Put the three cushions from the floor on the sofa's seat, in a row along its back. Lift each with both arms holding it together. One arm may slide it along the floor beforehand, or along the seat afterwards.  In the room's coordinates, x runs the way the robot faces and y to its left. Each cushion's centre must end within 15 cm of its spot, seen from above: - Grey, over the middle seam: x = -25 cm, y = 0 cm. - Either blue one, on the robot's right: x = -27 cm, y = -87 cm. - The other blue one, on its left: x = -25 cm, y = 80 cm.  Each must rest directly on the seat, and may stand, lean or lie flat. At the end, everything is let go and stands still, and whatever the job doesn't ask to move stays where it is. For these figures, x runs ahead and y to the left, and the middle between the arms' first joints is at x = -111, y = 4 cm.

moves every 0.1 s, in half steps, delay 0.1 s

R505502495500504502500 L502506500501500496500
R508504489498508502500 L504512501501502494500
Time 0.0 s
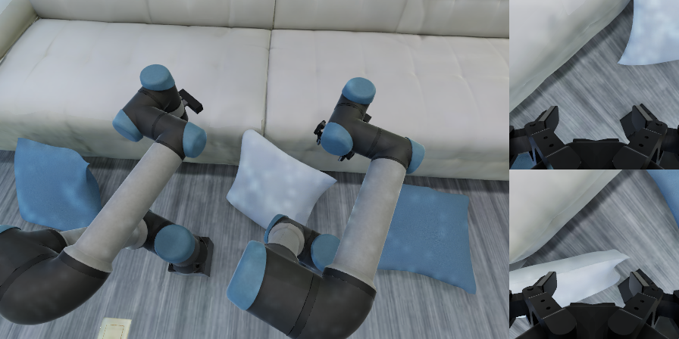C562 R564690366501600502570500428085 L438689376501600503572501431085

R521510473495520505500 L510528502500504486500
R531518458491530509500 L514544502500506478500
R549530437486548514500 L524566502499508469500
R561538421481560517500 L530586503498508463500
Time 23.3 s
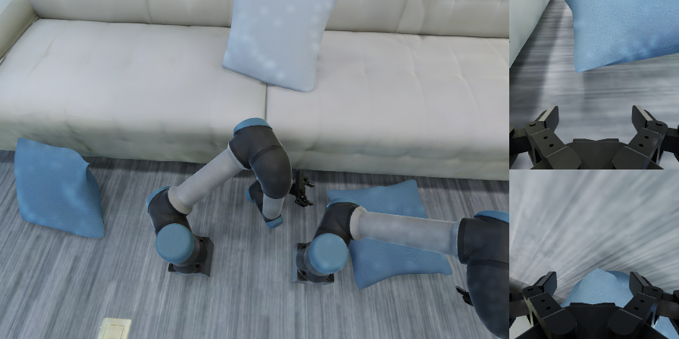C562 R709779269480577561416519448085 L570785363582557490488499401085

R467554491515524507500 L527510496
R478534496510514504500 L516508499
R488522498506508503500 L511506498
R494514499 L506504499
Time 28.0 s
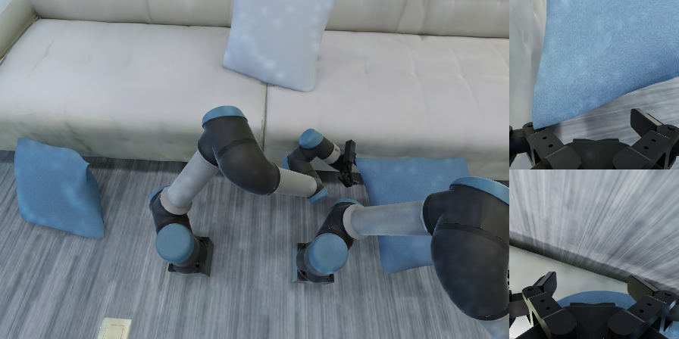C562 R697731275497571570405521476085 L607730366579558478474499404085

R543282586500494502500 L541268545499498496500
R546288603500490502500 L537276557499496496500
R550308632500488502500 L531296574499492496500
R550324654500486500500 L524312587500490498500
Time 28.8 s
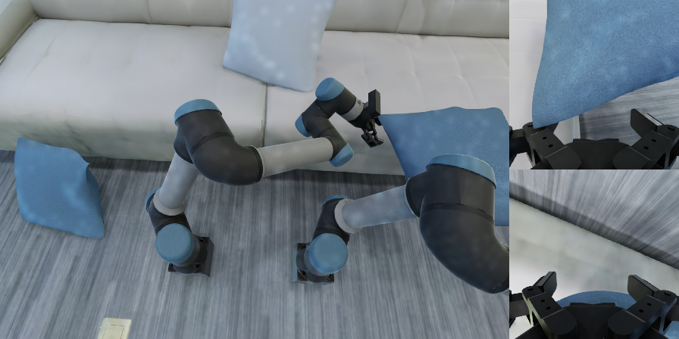C562 R711688301492571570407520469085 L614686385580558483481499402085

R535448735502476502500 L492440635500480498500
R530464738502476502500 L488458636500480498500
R526478741500476502500 L486474637500480498500
R523488743500476500500 L484486637500480498500
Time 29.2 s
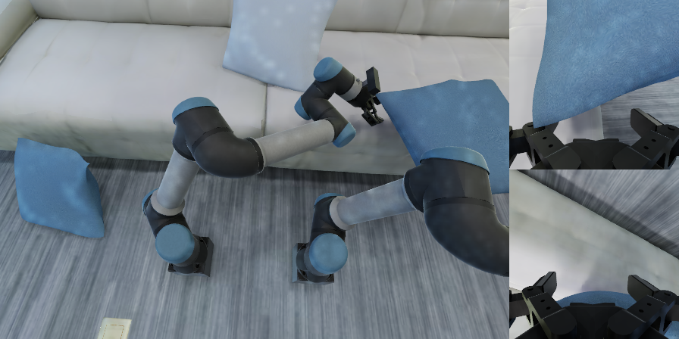C562 R716681327486571569410520461085 L612679402581557491489499401085

R521496745500476500500 L484496637500480498500
R519504746500476500500 L484502637498480498500
R515510746500476500500 L484510637498480498500
R513516745500476500500 L484516637498480498500
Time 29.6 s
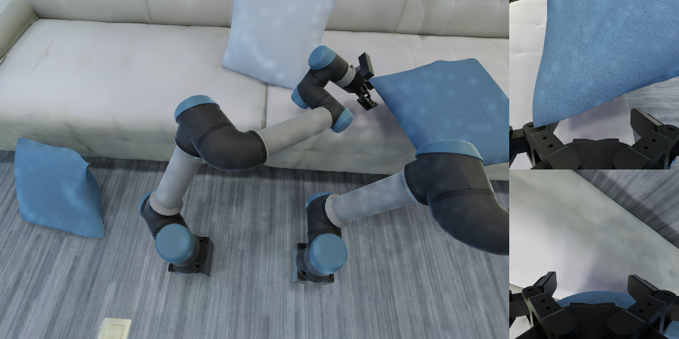C562 R720681354479571567414520453085 L610678420582557498498499400085

R511526743502476500500 L486526636500480498500
R509534743502476500500 L486536634500480500500
R506550724502478500500 L488550622500480500500
R505562707500480500500 L490562612500482500500
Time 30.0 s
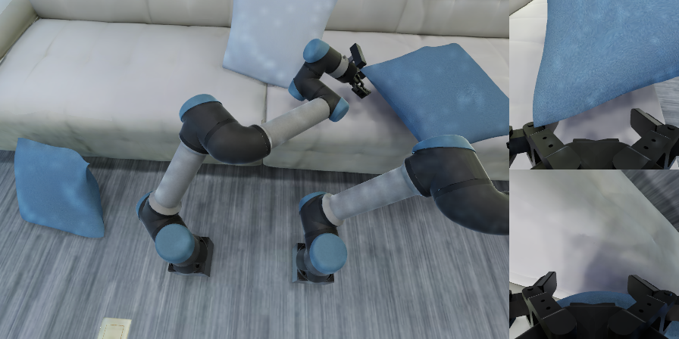C562 R723684382473571565419520445085 L607681437582557505507499400085

R499570666500484500500 L494570586500486500500
R497574629500486500500 L498574564500490498500
R494564588500490500500 L502566539
R492554560502494500500 L503556521
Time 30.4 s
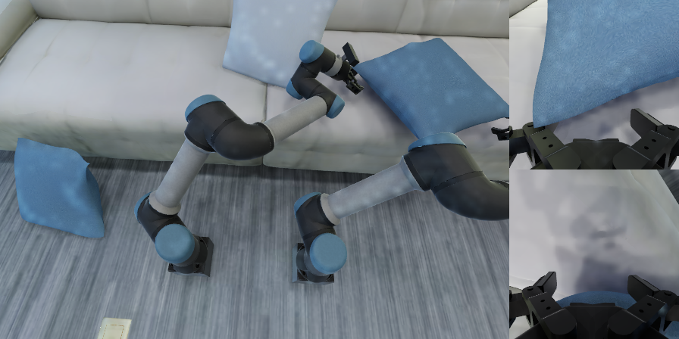C562 R724693401469571563423520440085 L606690449581557511514499401085

R490536539 L505536509
R490520527 L506522501
R489510518 L507512497
R489504516 L507506495
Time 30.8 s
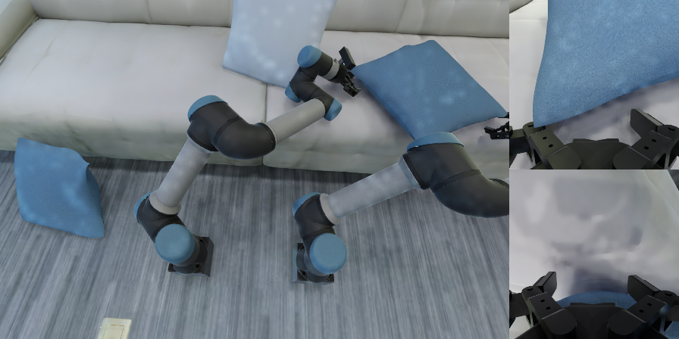C562 R725698406469571563423520439085 L605695451582557512515499401085

R488502514 L505504493
R488502514 L505502493
R488502514 L505502493
R488502512 L505500493
R497500508 L497496495
R505496505 L490492496
R522490489500498498500 L476462498504500501500
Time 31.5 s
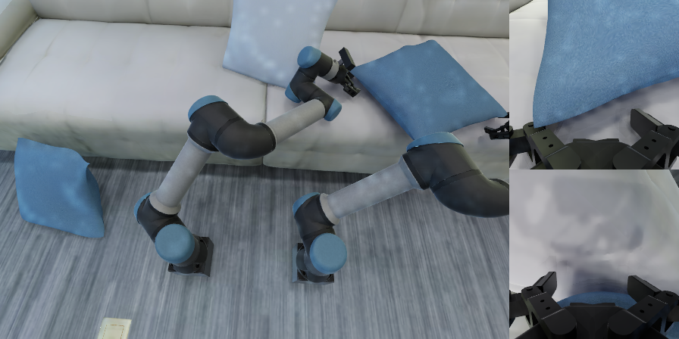C562 R725698406469571563423520439085 L605696452582557512515499401085

R538482476501500496500 L462432498506498499500
R552472456502502490500 L455382493512496498500
R558464441503504484500 L449342488516494499500
R556458430503506480500 L449310479521492497500
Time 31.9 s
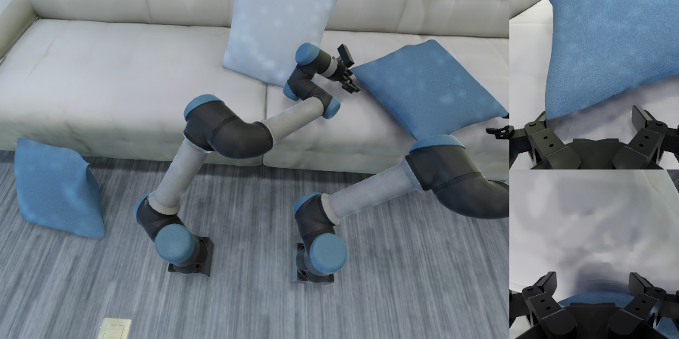C562 R729697403470571563424522439085 L602690451582556514515501401085

R551452423504506476500 L448290471523490498500
R541444422503506472500 L443280462524490500500
R529438422501506470500 L438278458524488500500
R513432423499504467500 L425282451522486502500
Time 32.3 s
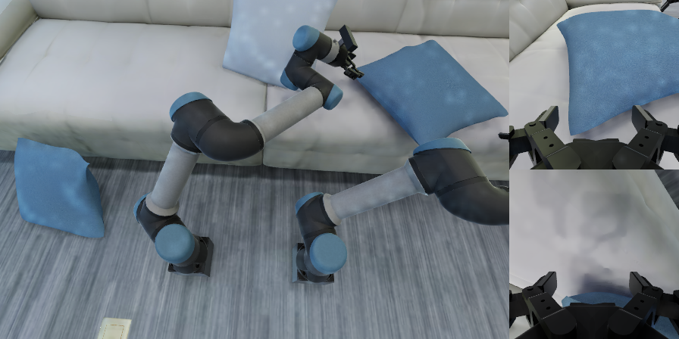C562 R735692395477572565424529441085 L596666448581554521519510402085

R496428424498502465500 L411286447520484503500
R454414434489496458500 L378330456509480508500
R416404444481490452500 L346374463498476512500
R372402465474482449500 L323452479483476517500
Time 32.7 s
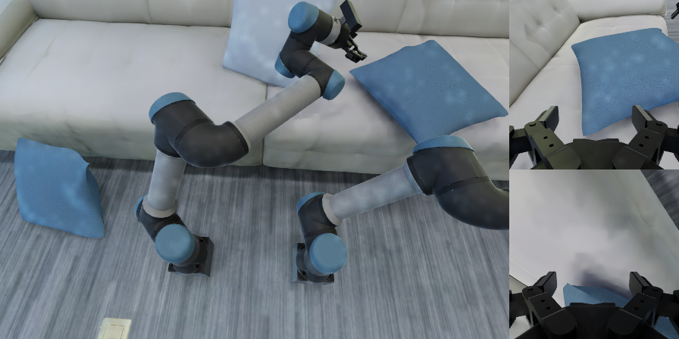C562 R735685386488576564429538441085 L587642443579554530525517405085

R343404483468476450500 L310518496470474520500
R318410499463470451500 L299560502461474516500
R302416508461466453500 L293582505457474513500
R292422511461464455500 L283572499458474507500
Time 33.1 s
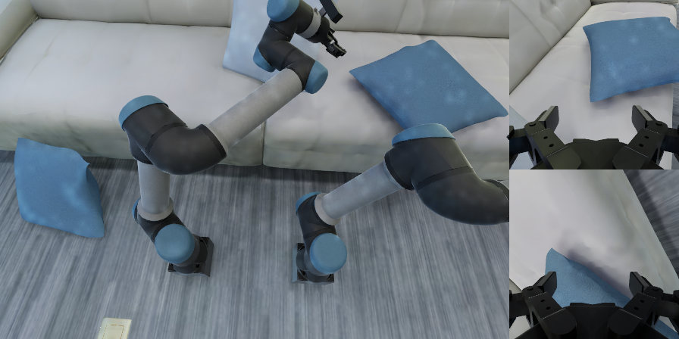C562 R718674383499584554442543431085 L565641442571562532533510406085

R284426509461464455500 L276556492461474504500
R280432509461462453500 L271540485464472500500
R278438508463462453500 L270530479466472498500
R275448510465460452500 L269534477466470497500
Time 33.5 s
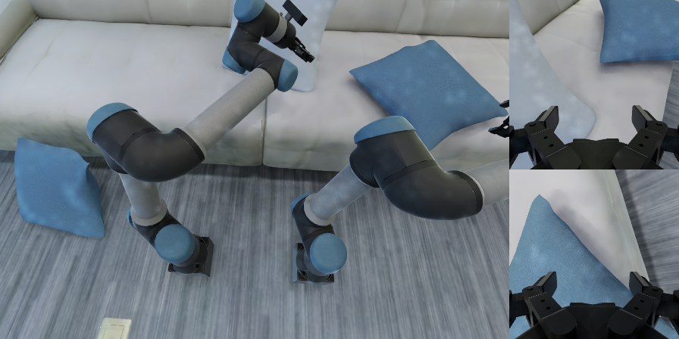C562 R693666385508591540462539417085 L539649442567569528543496410085

R275456512467460452500 L271540477466470497500
R277466514469458452500 L271548475466468497500
R276474516471458455500 L273552475466466497500
R278488519473456455500 L273554473468466497500
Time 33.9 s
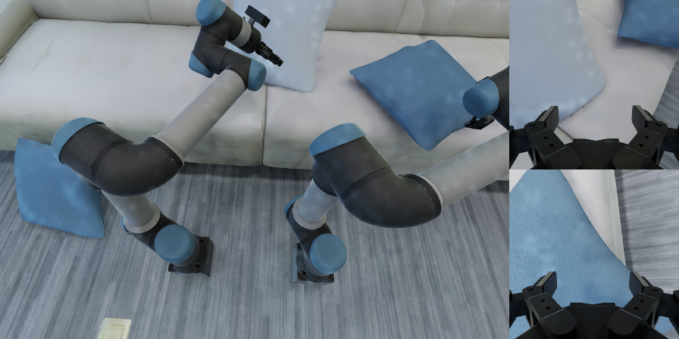C562 R667661386520594529483532407085 L512654439564572526553483417085

R280498519477456456500 L274554471468464495500
R288518522479454456500 L274552467470462495500
R293534525481454456500 L273550465470462495500
R304560531483452457500 L273550461473460494500
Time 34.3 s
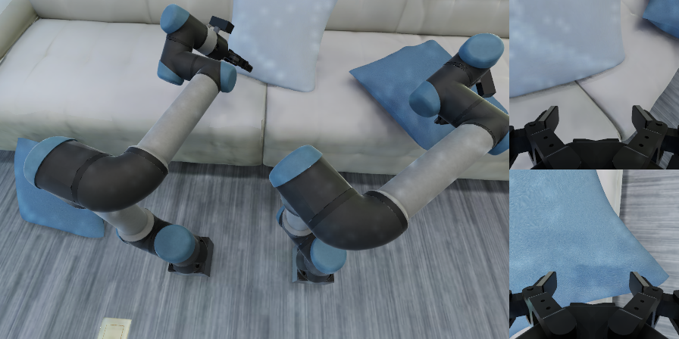C562 R641661389532592524506523403085 L485661437561575526564472429085

R316582535485450457500 L274550459473460494500
R343606545485452455500 L278550456473460492500
R365626555485454453500 L282548455473460490500
R404626557489462456500 L310542459477464490500
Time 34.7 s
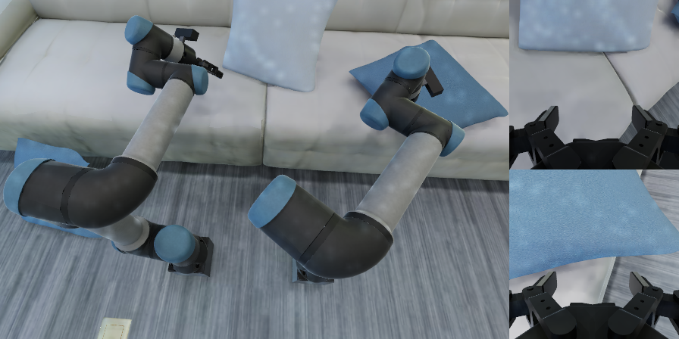C562 R620670394543587525528513405085 L459667433559576527574463444085

R432620558491470458500 L336538463481470491500
R460596548495480469500 L377528470487478494500
R476572537496486475500 L410520477491484494500
R486546524499492484500 L444512483494490497500
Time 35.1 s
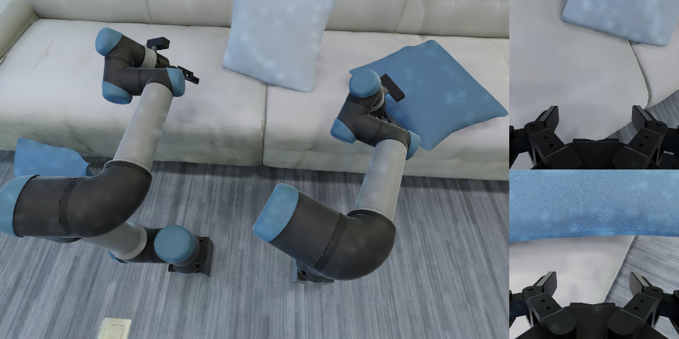C562 R611685401554579528542503409085 L438672429558576528579456457085

R492526513500496490500 L467506489496494497500
R495514507 L481502493
R497506504 L491500494
L495498495
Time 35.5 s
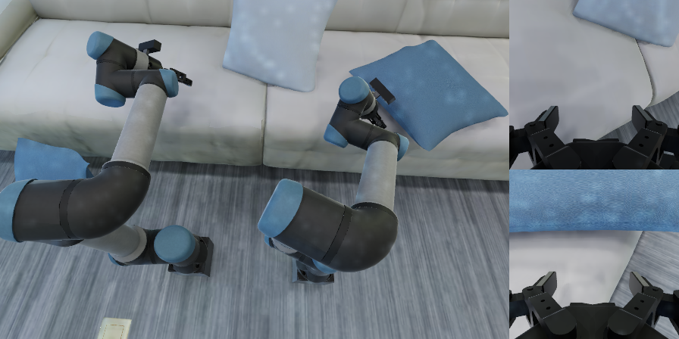C562 R610689403557577529544500410085 L433673427558576528580454461085

L497498495
L498498498
L498498498
hold
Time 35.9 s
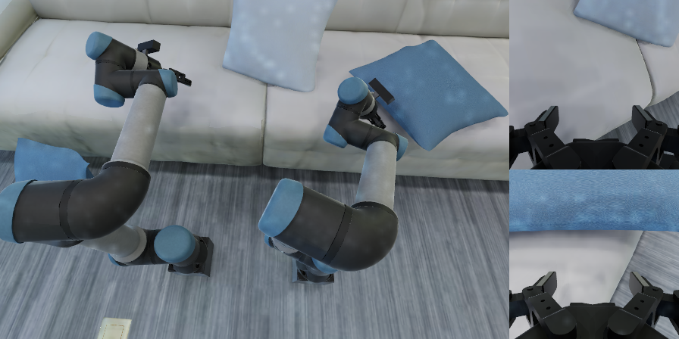C562 R609689403558576529544500410085 L433673427558576528580454461085

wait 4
R510504504 L490502498498498500500
R519508505 L480504499498496500500
R537518512500498500500 L448510494494490499500
R554524517 L422514491490484498500
R560526520 L381522487487476496500
R560528520 L347526483483468495500
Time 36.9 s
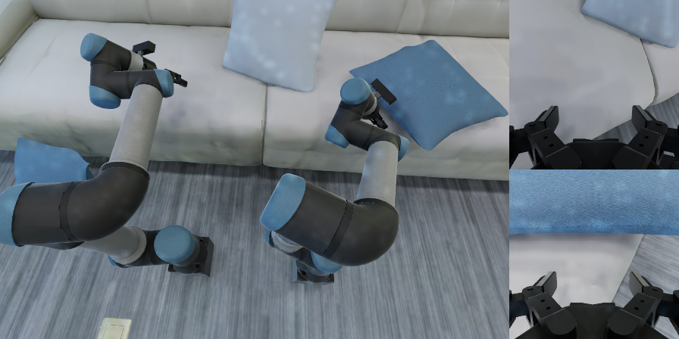C562 R613691404558576529545500411085 L428673426557577529581453465085

R552520527 L317532478481462495500
R547512534500504500500 L299534476479458494500
R545504548500506500500 L288538472479456494500
R547500560500510500500 L282540469481454495500
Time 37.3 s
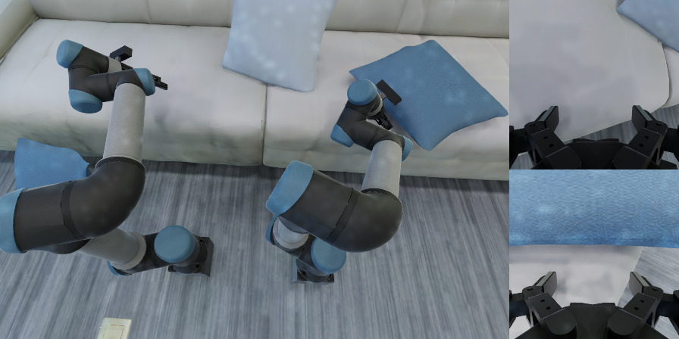C562 R619694407557577529545500411085 L407677424555578531584449481085

R556498578500514500500 L281542466481454495500
R564496589502516500500 L279542462483452495500
R571496601502518500500 L278544460483452495500
R576496608502518500500 L278544458483452495500
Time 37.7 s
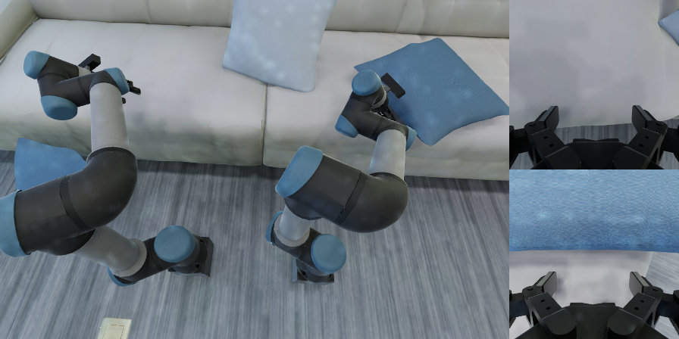C562 R625695415559577526541499409085 L382682419550579535584446501085

R582496608500520500500 L279546454485452495500
R583498611500520500500 L279546452485454495500
R588498609500520500500 L279548450487454496500
R590498608500520498500 L279548448487454494500
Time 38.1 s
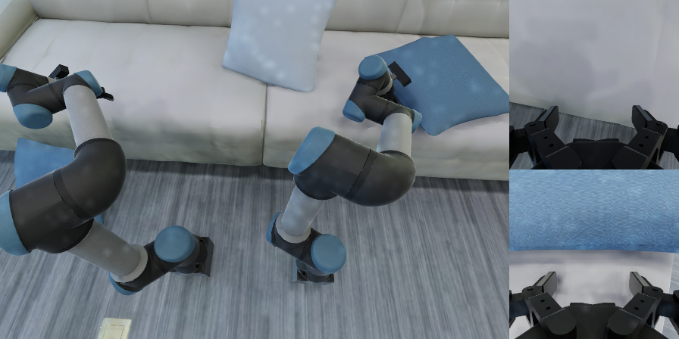C562 R634694428560577521534500406085 L355687414545581539581445521085

R592498606500520498500 L280548446489454494500
R594498604502520498500 L280550442489456494500
R597498601502520500500 L283552440491456494500
R599498599502520500500 L283552438491456494500
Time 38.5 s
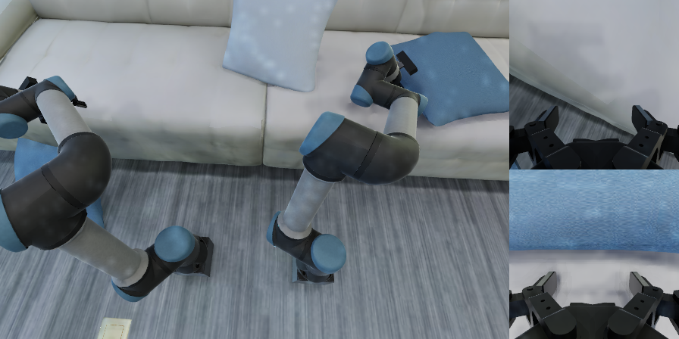C562 R645695441562577516526499403085 L329692408539582543574445538085

R602498596500520500500 L283554436493456495500
R604498594500520500500 L283556436493456495500
R607498590500520500500 L284560434495458495500
R609498589500520498500 L286562433495458495500
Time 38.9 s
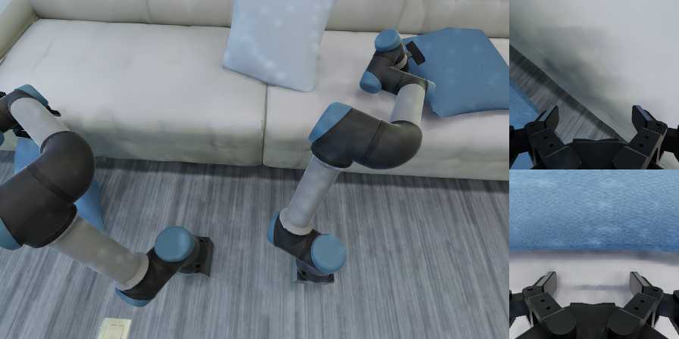C562 R656694452563577511518500402085 L304698400533582547565445552085

R608498582500520498500 L288568431497458495500
R607498578500520498500 L289570429498458498500
R602500571500520500500 L293578430499458496500
R597500564502518500500 L293582428501458496500
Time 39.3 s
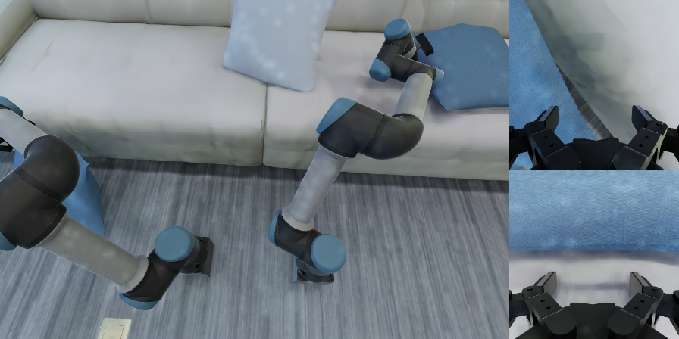C562 R668694463564577506511499401085 L279705393526582551553444563085

R579500549502514500500 L298592431503460496500
R565500537502512500500 L302602431503460496500
R545500523500508500500 L310616437505460495500
R530500513 L315626442505462493500
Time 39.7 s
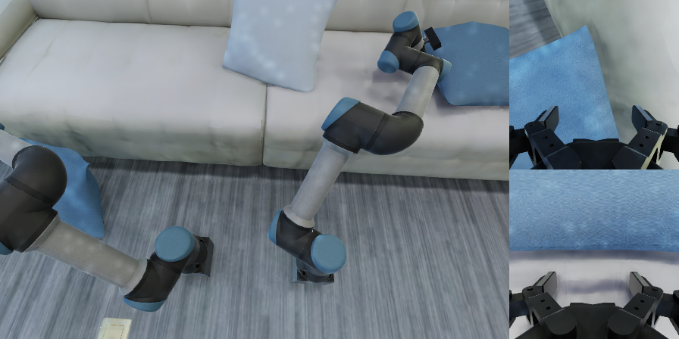C562 R677694470564577503505500400085 L255716384518582555541443571085

R519498505 L328644450508464491500
R512498502 L339658456508466489500
R510498500 L362672465508470487500
R508500499 L379684472508474487500
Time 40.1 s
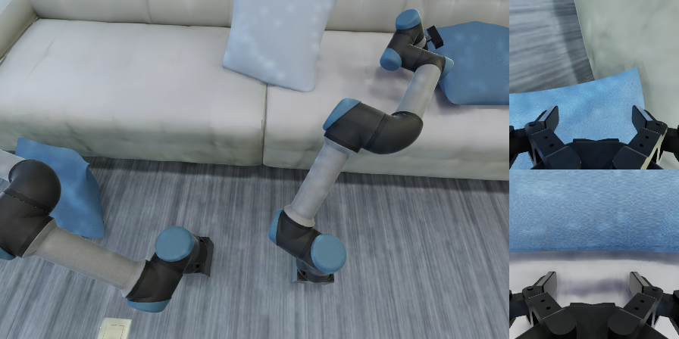C562 R679694471564577502503499400085 L234731378512580559528440575085

R504500499 L408676483508480487500
L431664491506486487500
L454632495506490491500
L470602497503494492500
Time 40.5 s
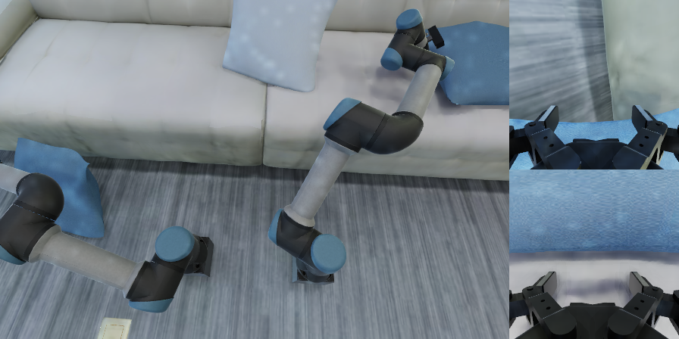C562 R680694471564577501503499400085 L222752375511577563518436575085

L484568499503496494500
L490544500
L496526501
L498516500
